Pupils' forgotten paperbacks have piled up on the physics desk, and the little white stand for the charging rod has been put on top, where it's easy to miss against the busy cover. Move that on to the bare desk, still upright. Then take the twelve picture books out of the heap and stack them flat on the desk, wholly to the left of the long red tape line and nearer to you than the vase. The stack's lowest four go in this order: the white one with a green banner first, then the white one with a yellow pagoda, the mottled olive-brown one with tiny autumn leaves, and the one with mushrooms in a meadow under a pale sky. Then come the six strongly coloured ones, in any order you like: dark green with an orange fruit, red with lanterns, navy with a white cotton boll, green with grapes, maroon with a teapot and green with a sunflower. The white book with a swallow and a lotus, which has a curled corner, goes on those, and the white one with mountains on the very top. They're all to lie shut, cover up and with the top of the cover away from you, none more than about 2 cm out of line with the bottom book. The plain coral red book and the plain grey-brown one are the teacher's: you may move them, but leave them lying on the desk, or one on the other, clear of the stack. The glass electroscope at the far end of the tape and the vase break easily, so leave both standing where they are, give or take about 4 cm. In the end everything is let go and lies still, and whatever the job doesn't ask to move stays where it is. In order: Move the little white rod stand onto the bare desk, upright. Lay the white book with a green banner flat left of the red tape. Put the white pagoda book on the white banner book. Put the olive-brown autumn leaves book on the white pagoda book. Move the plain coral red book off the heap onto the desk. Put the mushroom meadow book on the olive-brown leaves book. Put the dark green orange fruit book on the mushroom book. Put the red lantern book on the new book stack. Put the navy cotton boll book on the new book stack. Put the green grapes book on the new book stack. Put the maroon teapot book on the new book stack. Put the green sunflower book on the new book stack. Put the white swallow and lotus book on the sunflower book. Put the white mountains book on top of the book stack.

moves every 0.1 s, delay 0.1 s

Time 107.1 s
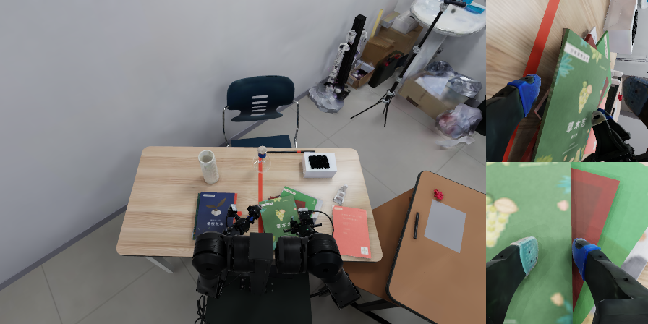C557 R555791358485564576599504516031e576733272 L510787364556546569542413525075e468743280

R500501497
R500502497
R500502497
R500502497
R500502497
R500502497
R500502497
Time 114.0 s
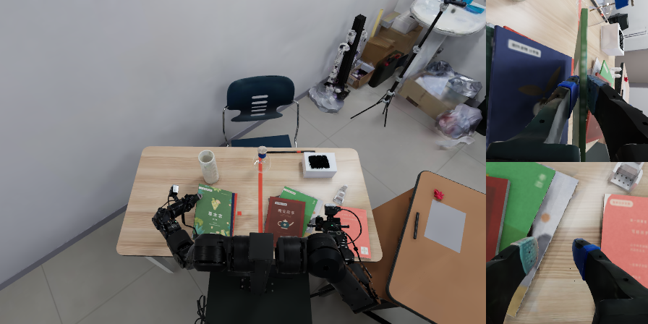C557 R584782355504573569600500494031e585723268 L446773377566540563552415500006e448738304

L497523502500499509500
L496524501499500515500
L497527499498501520514
L498529497497502522500
L502527495497502518500
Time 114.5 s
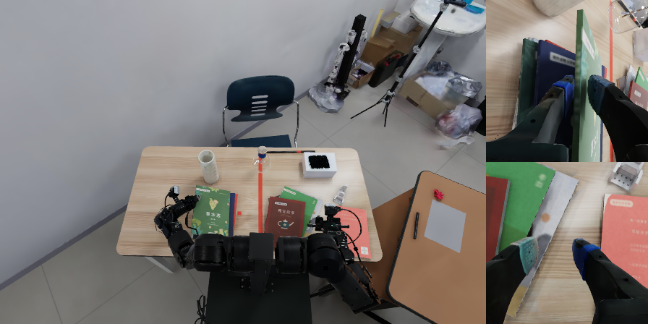C557 R584782355504573569600500494031e585723268 L441783379551555566573432501019e449738303

L504523497499501516500
L506516497499501511512e499501489
L509511495497502505511e496499490
L508505494497503503524
L506498498499501502518
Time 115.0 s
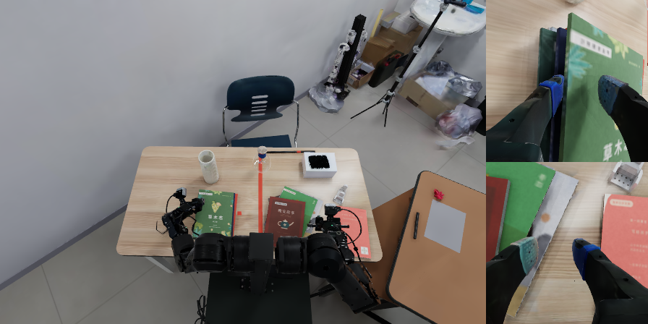C557 R584782355504573569600500494031e585723268 L443788379543563565583444500035e449739300

L504496498500501500527
L501497496499501500519
L498489496498500500523e490495492
L494479498499500500514e486493490
R497501499501501501500 L506477495498503500512
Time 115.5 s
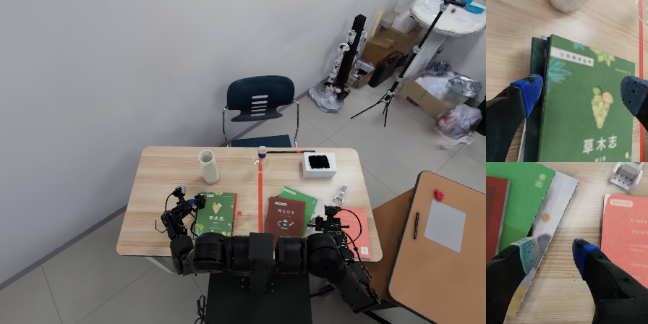C557 R584782355504573569600500494031e585724268 L443782379542561567582443500074e448739297

R493502497502502501500 L520481494496502497506
R483503493504504503500 L533489495496503494500
R473506489505505504500 L539499495496503493500
R468508486505505504500 L542503495496503492500
R479505491503503503500 L530504495497502495500
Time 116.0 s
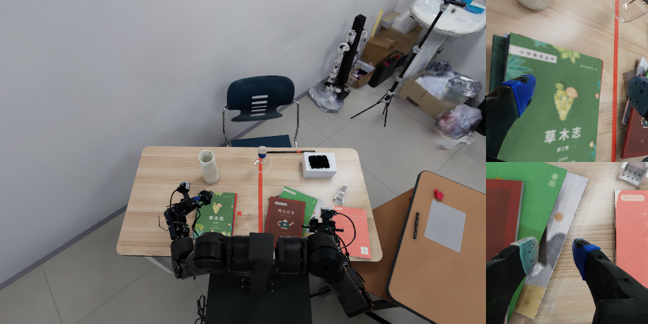C557 R575783352507568573599505487031e579726265 L455774378549561562577436501083e449739294

R480508493503503503500 L529504496497502495500
R478511493504504502500 L535504496496502493500
R469516490504504504500 L544503496496503492500
R482511493502503502500 L530503496497502495500
R490512497 L530503496497502495500
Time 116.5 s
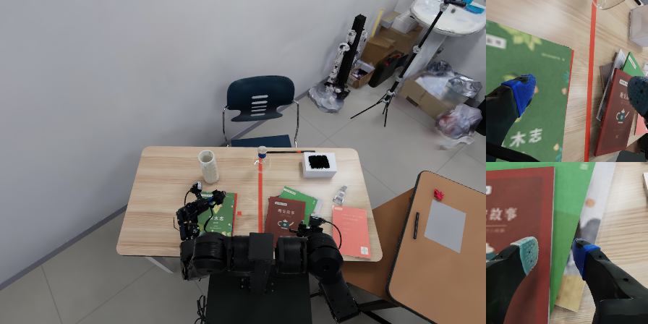C557 R564787349507563577598512481031e571730262 L470773377557557559570429501083e454741293

R496514502 L534503496496502494500
R494518502501501500500 L544502496496503492500
R495512500 L530502496497502495500
R496508499 L530501497498502494500
R498506500 L534502497497502493500
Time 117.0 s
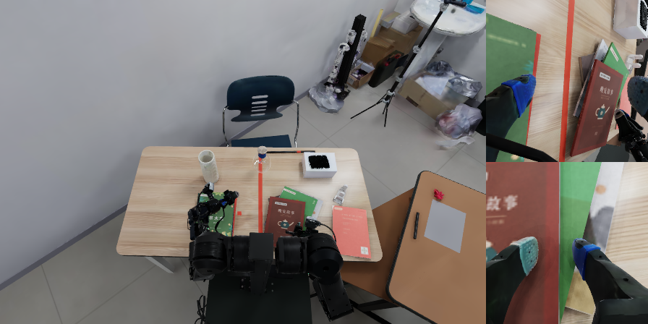C557 R563792350509562578597511480031e568732264 L482774376563555555564423503083e459743293

R497507501 L543502496496503492500
R498505500 L530500498498502495500
R495503500 L529499498498502495500e505501500
R491503500 L534500498498501494500e505501501
R488503501 L542500496497503493500
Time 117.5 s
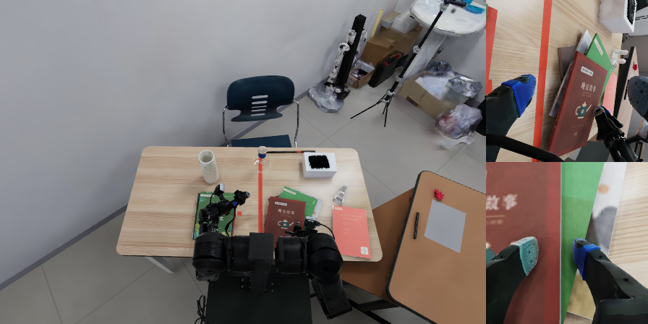C557 R562793351509561578597511480030e566733265 L499774374570550551555417506083e465744293

R492503500 L528500498498502495500
R490503500 L529504499498502495500
R486503500 L530509500498502495500
R485503500 L530508499498502495500e504501506
R487503500 L518511501499501497500e497500506
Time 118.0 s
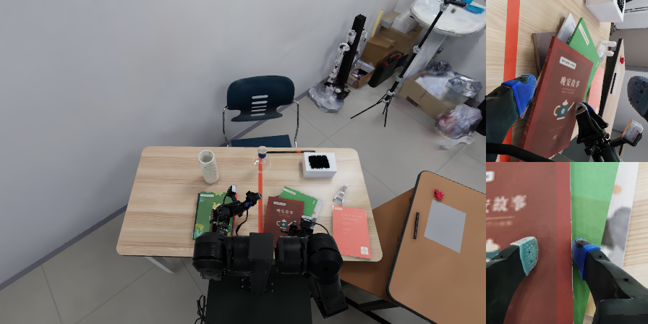C557 R557794352510561578597511480031e564734266 L512776373575545548547412508083e469745294

R491503500 L508517500
R491503499 L502520500
R493503498 L503515500
R494503498 L504511501
R495502498 L505509500
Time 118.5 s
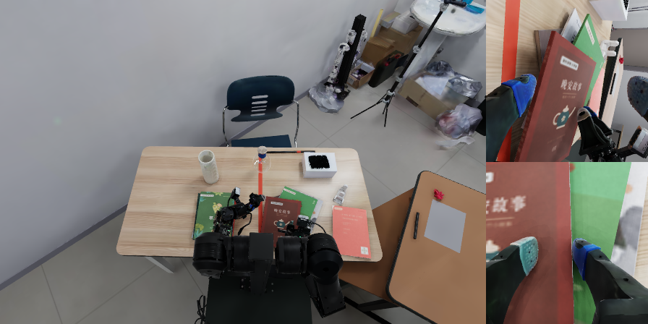C557 R556794353510561578597510479031e563735266 L514783374575545548547412509083e468745296

R496501498 L505508500
R496501498 L505508500e497499505
R497501497 L505509500e497499506
R497502496 L503507499
R498501497 L501504499
